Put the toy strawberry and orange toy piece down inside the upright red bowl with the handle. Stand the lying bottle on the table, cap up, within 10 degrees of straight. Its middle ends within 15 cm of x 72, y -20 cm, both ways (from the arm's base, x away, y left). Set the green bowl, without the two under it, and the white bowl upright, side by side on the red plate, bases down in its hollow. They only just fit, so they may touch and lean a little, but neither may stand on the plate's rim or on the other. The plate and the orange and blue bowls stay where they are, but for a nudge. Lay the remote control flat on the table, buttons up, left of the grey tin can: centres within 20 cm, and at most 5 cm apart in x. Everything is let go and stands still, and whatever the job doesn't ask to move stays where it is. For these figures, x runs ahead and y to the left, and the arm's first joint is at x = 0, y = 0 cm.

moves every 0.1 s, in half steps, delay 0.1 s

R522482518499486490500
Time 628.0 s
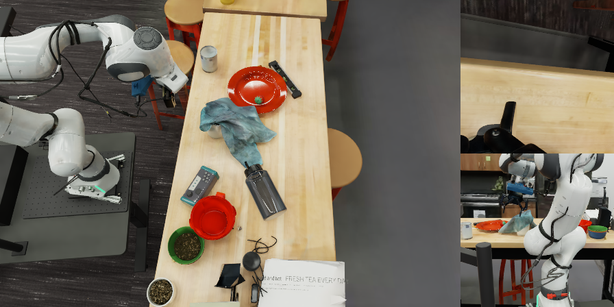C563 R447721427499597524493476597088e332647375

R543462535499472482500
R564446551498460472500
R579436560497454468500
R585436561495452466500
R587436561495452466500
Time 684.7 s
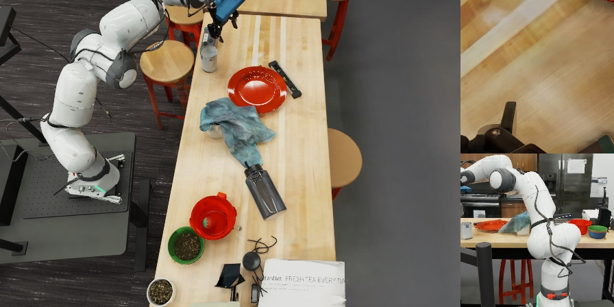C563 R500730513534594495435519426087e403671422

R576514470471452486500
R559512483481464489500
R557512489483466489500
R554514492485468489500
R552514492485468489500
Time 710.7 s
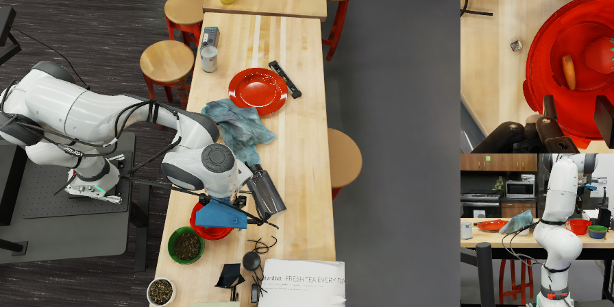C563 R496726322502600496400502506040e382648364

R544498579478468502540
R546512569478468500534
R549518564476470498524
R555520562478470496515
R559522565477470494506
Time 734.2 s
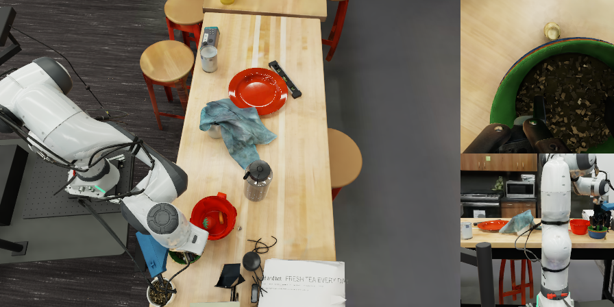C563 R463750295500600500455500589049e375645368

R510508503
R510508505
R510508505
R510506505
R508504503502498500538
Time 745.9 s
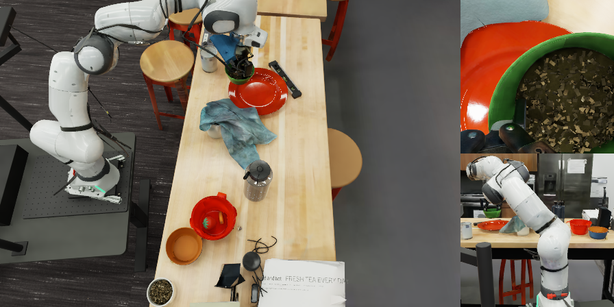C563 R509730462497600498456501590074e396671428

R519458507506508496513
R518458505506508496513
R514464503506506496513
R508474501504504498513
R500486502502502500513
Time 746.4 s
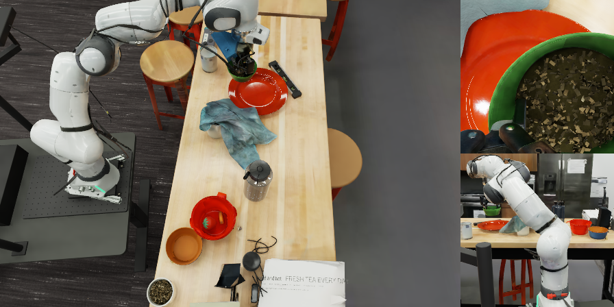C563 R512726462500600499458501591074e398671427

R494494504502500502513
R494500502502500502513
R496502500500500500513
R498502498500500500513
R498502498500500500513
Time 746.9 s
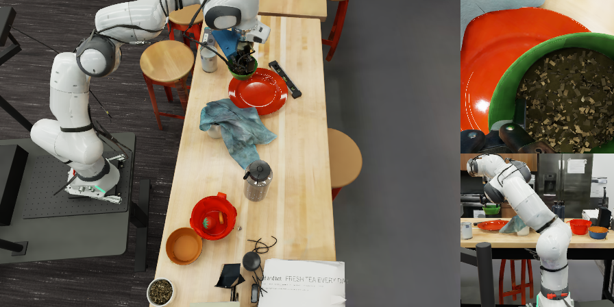C563 R512725463500600500459500591074e398671426

R498502498500500500513
R498502498500500500513
R498502498500500500513
R498502498500500500513
R498502498500500500513
R498500498500500500513
R498500500500498500513
R498500500500498500513
R498500500500498500513
R500500500500498498513
R500500500498498498513
R502500500498498498513
R504500498498500498513
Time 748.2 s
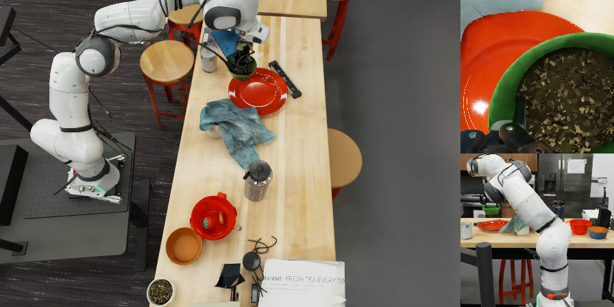C563 R511725463499600501459499591074e398671426

R506500496498500498513
R506500496498500498513
R506500496500500498513
R506500498500500498513
R504500498500500498513
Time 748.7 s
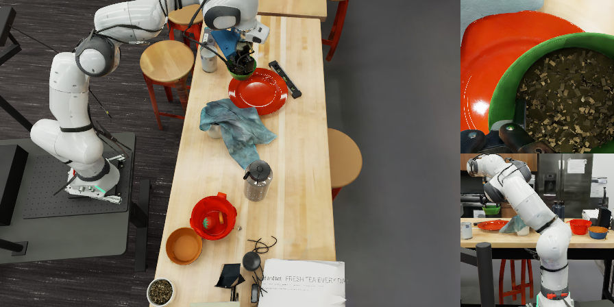C563 R511725463499600500459500591074e398671426

R504500498500500498513
R502500498500500500513
R502500500500500500513
R500500500500500500513
R500500500500498500513
R510528499500498506513
R518556499501500514513
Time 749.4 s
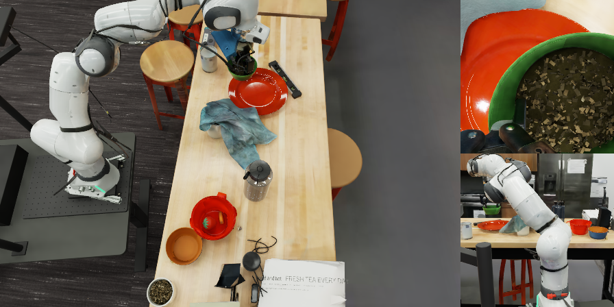C563 R512725462500600500459500591074e398671426

R520560498501500514513
R528578500503500518513
R532582503504498522513
R527568508504498520513
R525564506501498518513
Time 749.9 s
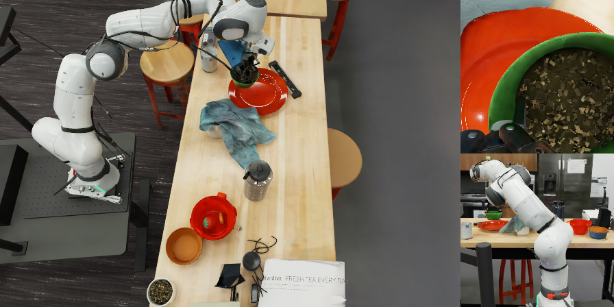C563 R515736461493600501460496591074e404676426

R517558509501498514513
R511550511501498512513
R505534514501498510513
R499528512503498508513
R497524512503498508513
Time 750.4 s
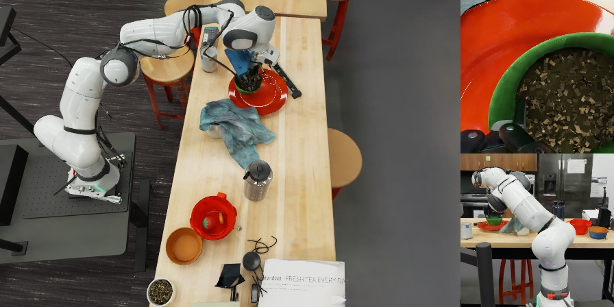C563 R518746460488599501460495591074e411683426

R497524510505498508513
R497526510505500508513
R497524508504500506513
R497526508504500506513
R497526508504500506513
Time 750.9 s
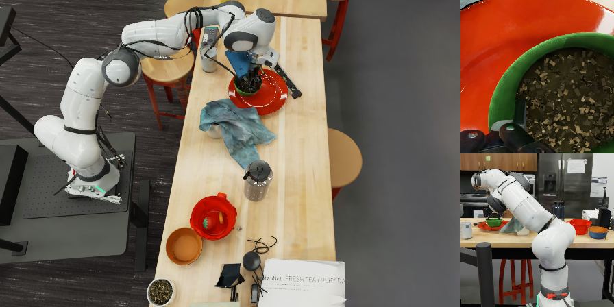C563 R517749460487599500459495591074e411684426

R499528510504500504513
R499524512506500504513
R501520512506500504513
R501516512506500504513
R501514512506500502513
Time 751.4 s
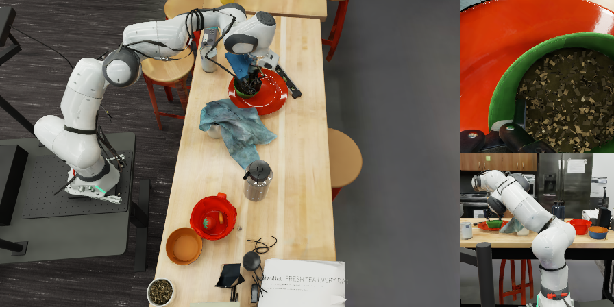C563 R517751460486599500459494591074e412685427

R501512512506500502513
R501512512504500502513
R501510510504500502513
R503508508502500502513
R502508506502500502513
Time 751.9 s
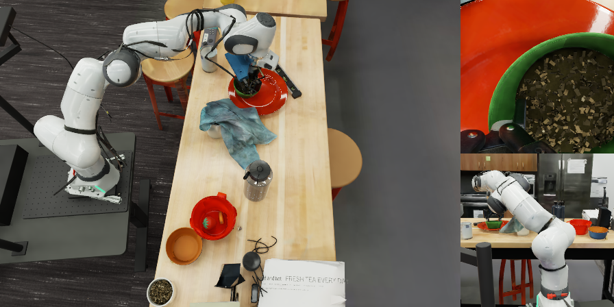C563 R517752461485599501459493591074e412685427

R502508502500500502513
R502508502500500502513
R502506502500500500513
R500506502498500500513
R500506502498500500513
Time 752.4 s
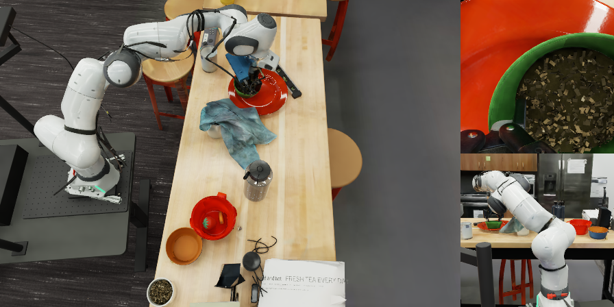C563 R517752462485599503459491591074e412685426

R498504500498500500513
R498502500498500500513
R498502498498500502513
R498502498498500500513
R498502498498500502513
R498502498498502502513
R498502498498502502513
R498502496498502502513
R498502496500502502513
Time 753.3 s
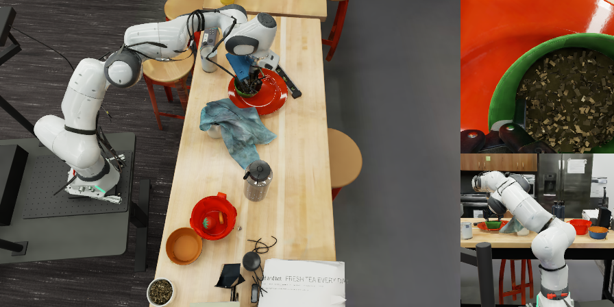C563 R517752462485599502459492591074e412686427

R498502496500502502513
R498502496500502502496
R498502496
R498502496
R498502496
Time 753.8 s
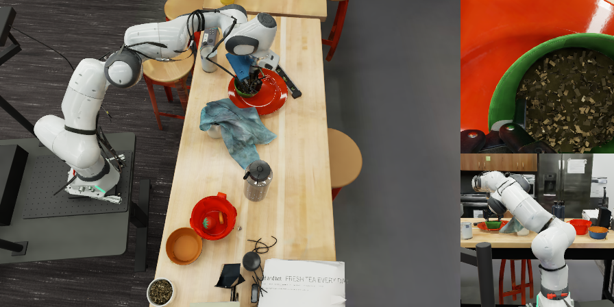C563 R517753462485599502459492591072e412686427

R500494498
R498488500
R498488502
R498488502
R498488502
R498488502
R498488502
R498490500
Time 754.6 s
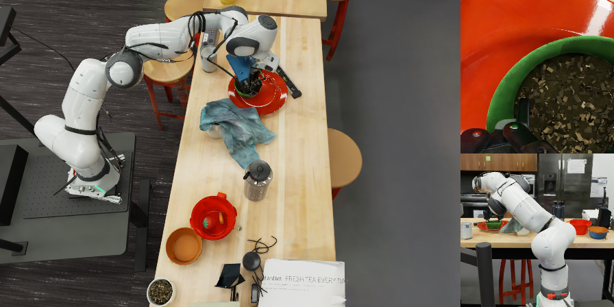C563 R517754462484599502460492591070e413687427

R498492500
R500496498
hold
hold
hold
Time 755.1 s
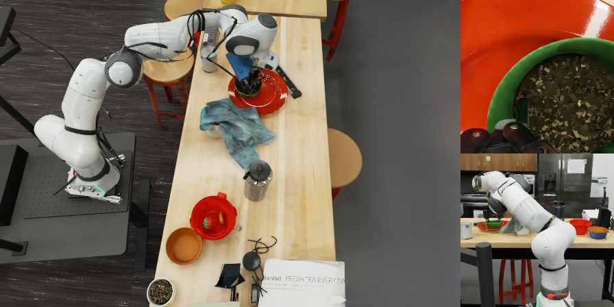C563 R517752462484599503460491591070e413686426

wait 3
R500476498
R500448500
R496412498
R494384498
R483364483498502496500
R473356468498506494500
R459370437495512492518
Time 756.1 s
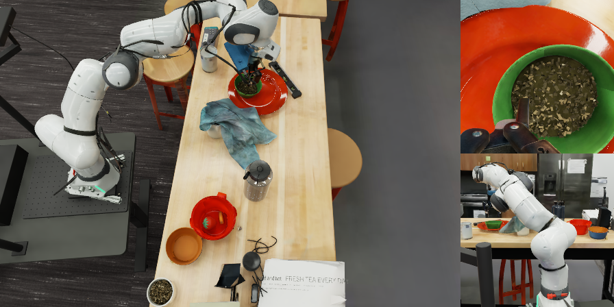C563 R515736461484599504460490591070e412682423

R445388412493518491518
R434424405493520493515
R430456409496520494505
R437482417499520492500e385416493
R453502440500514494500e411440495
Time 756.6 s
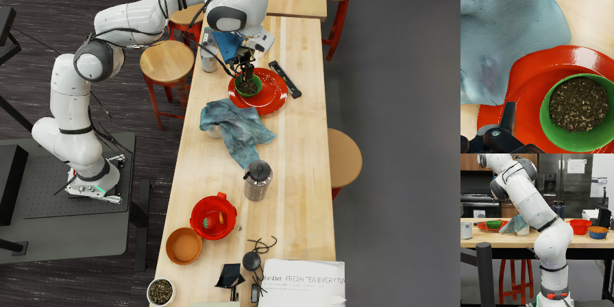C563 R507715445489599502470495595088e400668420

R457508437497514492500
R460508433497516490500
R460502421495518488500
R465502439497514490500
R463502439499514490500
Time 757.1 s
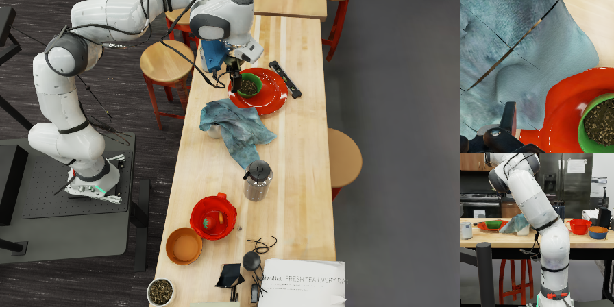C563 R500712432493600501481498598088e386658418

R464506433499514490500
R462506423497516490500
R471508440497512492500
R473512438497514490500
R474512432495516488500
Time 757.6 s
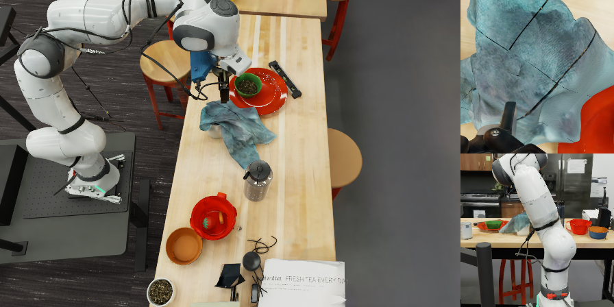C563 R493710419496600502492498600088e375652413

R471512418491518489500
R479512434491514489500
R480512427487514489500
R478514424487516487500
R473514412485518485500
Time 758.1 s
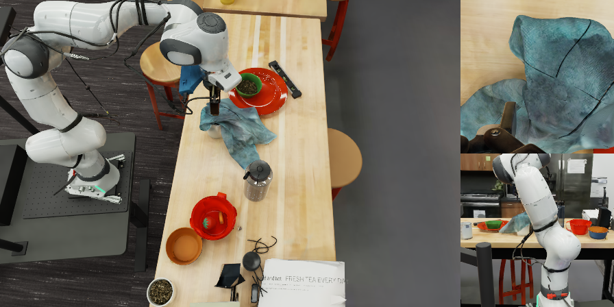C563 R487711406499600503503497600088e368650411

R480510429487514487500
R478512428487514485500
R478514424489514485500
R473516414489516485500e457518538
R478514430489510487500
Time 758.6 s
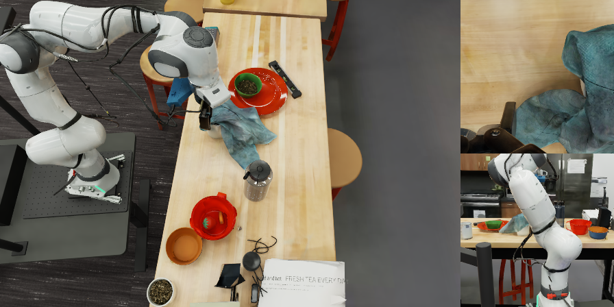C563 R482712392502600499516500599088e363651415

R478516428489510487500
R478516424489512487500
R473518412487514487500
R478514430489510489500
R478514426489510489500
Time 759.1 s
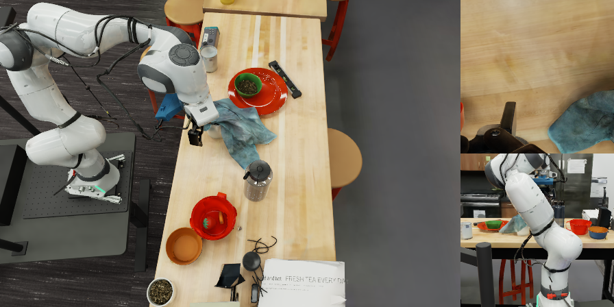C563 R477714377505600496528502596088e360652418

R478514422489512487500
R473516410487514487500
R478514426489510489500
R478514422487512489500e485512519
R477512416487512489500e489510517
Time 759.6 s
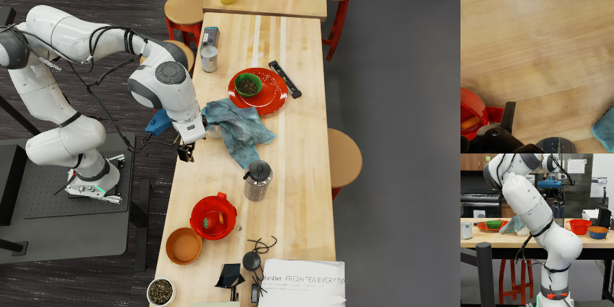C563 R473717365508599494539503592088e358653420

R472514404487516489500
R475512418487512491500
R473512414485512493500
R473512412485514493500
R468512400483516491500
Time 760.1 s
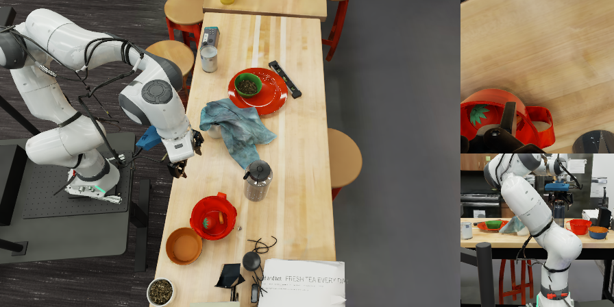C563 R469719351512599492549502587088e358653420

R473510416485512493500
R471510414485512493500
R471510412485514493500
R466512402483516493500
R471510418486512495500
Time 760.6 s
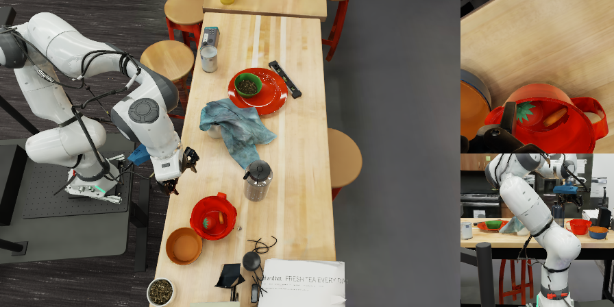C563 R464722337515598488559501581088e360653420

R469510416486512495500e506498496
R471510412486514495500e507494489
R468512402486516495500
R475512418486514497500
R475514416488514497500
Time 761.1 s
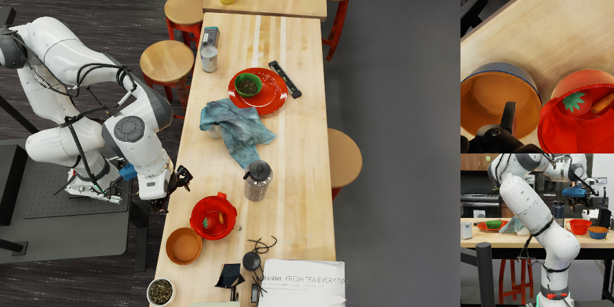C563 R459723323517597483568501574088e362653418

R475514412488516497500
R470514402488518497500
R475510420488514499500
R475512418488516497500
R475512414488516497500
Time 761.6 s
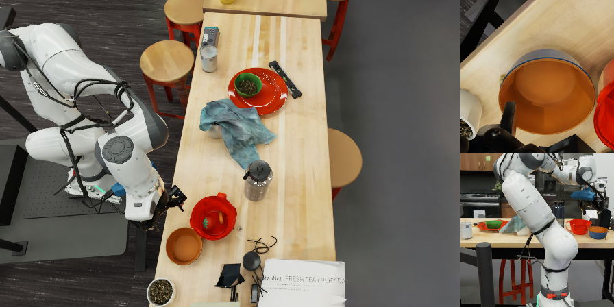C563 R454726309517596479576501565088e366651414

R470514404488518497500
R475512420488514499500
R475514418488514499500
R477512414488516497500e510484453
R475512410488518497500e510484449
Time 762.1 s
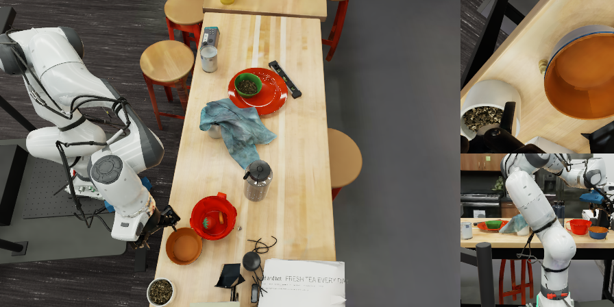C563 R449728295517595475583500556088e370649408

R480510423490514499500
R484510429490512499500
R489506437490510499500
R493502440490508499500
R496500448490506499500
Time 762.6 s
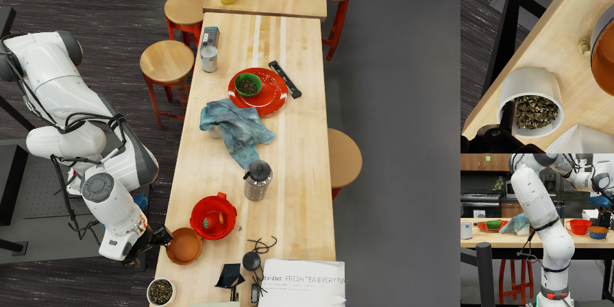C563 R444731283517594471589499546088e371647401

R498498454492504501500
R501498462492502501500
R501496466490502501500
R501496468490502501500
R501498468490502501500
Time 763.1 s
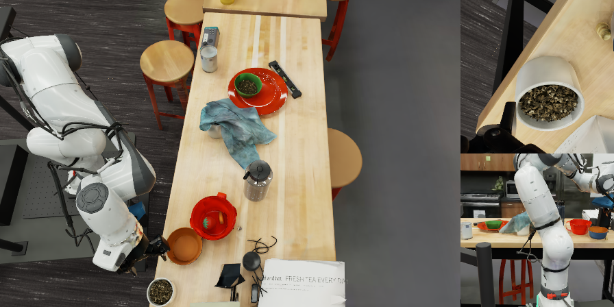C563 R442732277517594470591497542088e372646397

R501498468490502503500
R504496474490500503500
R506496479492498503500
R509496483492496503500
R509494485490496503500
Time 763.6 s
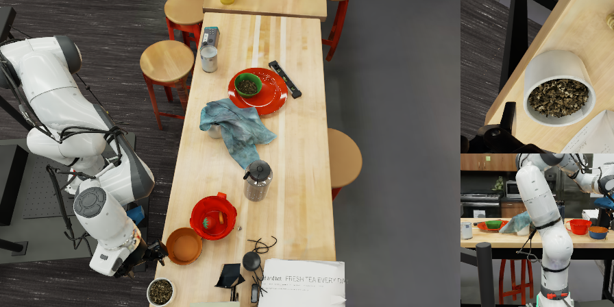C563 R441732274517594469592497540088e372645395

R509494487490496503500
R507494487490496503500
R505496492492498503500
R504498494
hold
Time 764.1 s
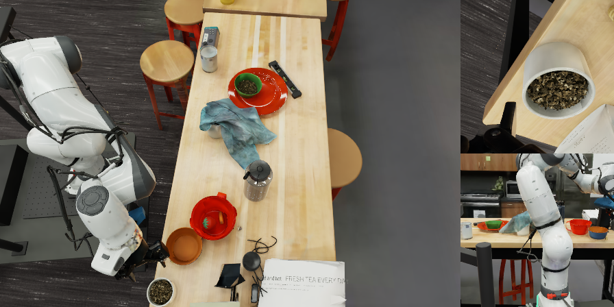C563 R442731273517593466591499541088e373645394

hold
hold
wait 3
R503530492
R507558483
R505560486
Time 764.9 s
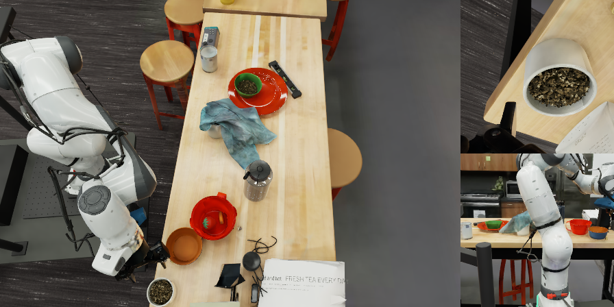C563 R443732272516592465591500541088e373645393

R507576481
R506578479
R507566483
R509562481
R509554481
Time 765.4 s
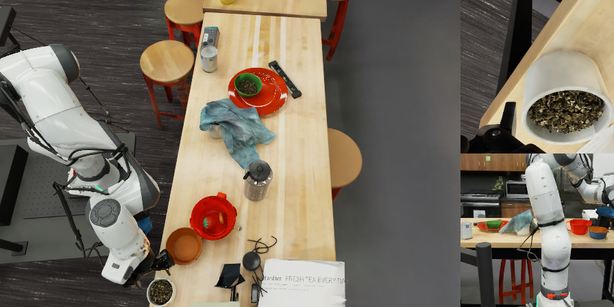C563 R444745268516592465591500541088e374644383

R509546481
R511538481
R510530479
R512522479
R511516481
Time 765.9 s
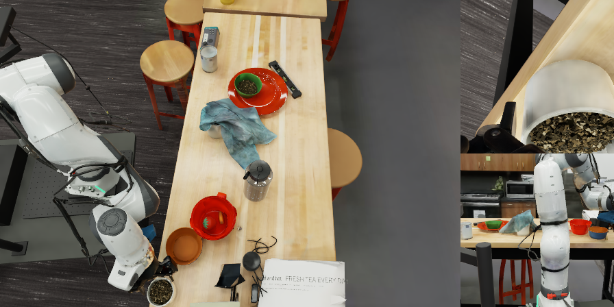C563 R445752265516592465591500541088e374644373

R511510483
R511508483
R511506483
R509506483
R507506489
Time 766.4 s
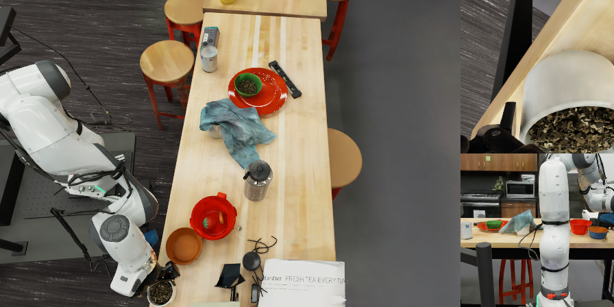C563 R447754261516592465591500541088e373645367

R504504494
R502502498
hold
hold
hold
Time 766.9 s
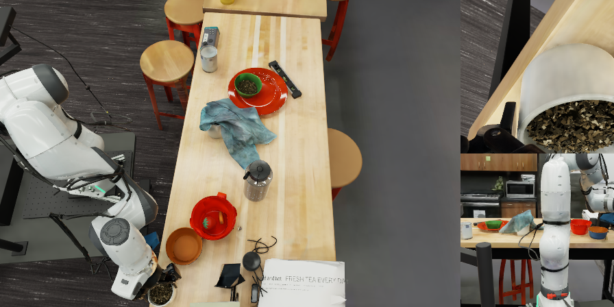C563 R448755260517592465591499541088e372645365

R498502500502500502460
R498502500502500502460
R498502500502500502460
R498502502502500502460
R498502502502500502460
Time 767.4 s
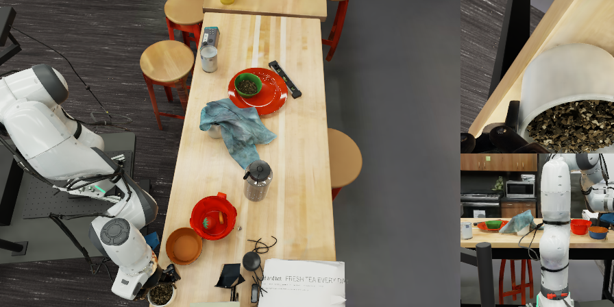C563 R448754260517592465591499541083e372645364

R496502502502500502460
R496502502
R496502502
R496502502
R498502502
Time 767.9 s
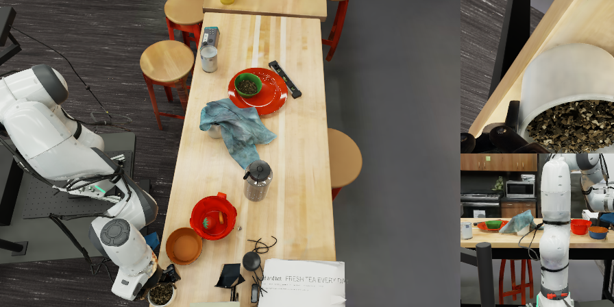C563 R448754260516592466591499541083e372645364

R498502502
hold
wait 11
R491466515
R486430529
R483394543
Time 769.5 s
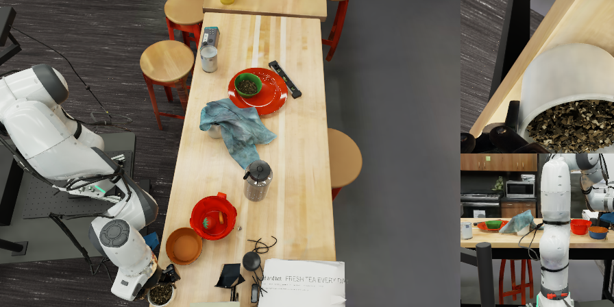C563 R447754261516593468591498541083e372645367

R486362549492498501490
R493346565486494501490
R500342578486490499490
R511366585486486497490
R515392587488484497490
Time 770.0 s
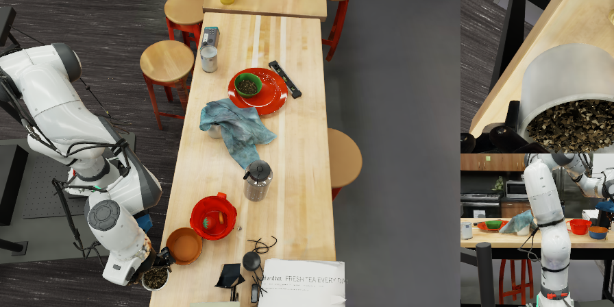C563 R446737273515595471590499544083e375645387

R517416585490484495490
R509440557492488495490e468514573
R513446557491486493490e463514563
R517448561491484493490
R526446572493482493490
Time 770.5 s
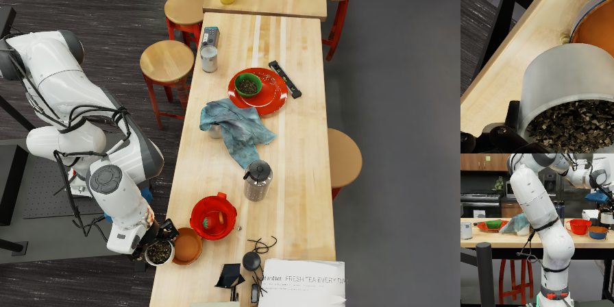C563 R450727287517594471586501552083e371647403

R521450559493486493490
R523446562491484493490
R523446566491484491490
R528444576493482491490
R521448561493484491490
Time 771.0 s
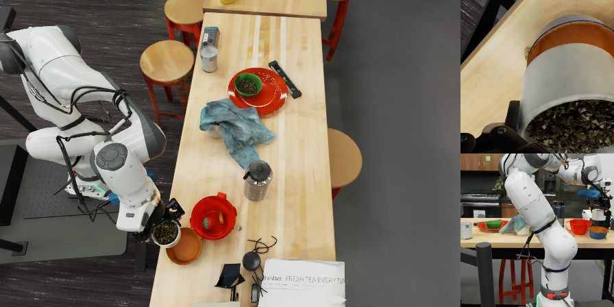C563 R454722300519594473580501560083e367650411

R523448562493484491490
R525448566493482491490
R530446576495480490490
R525452560495484490490
R527450564495484488490
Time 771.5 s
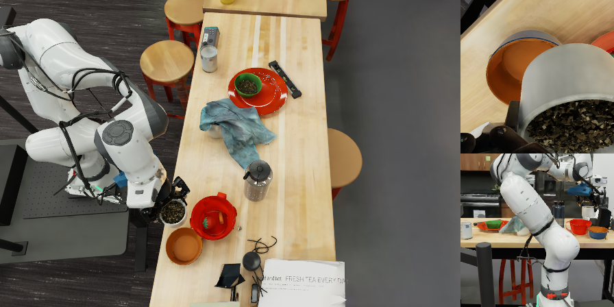C563 R459718314521595475574501568083e362652417

R529450566495484488490e452514524
R536448575495482488490e449512520
R531452562495484488490
R531454564495486488490
R534454568497486488490
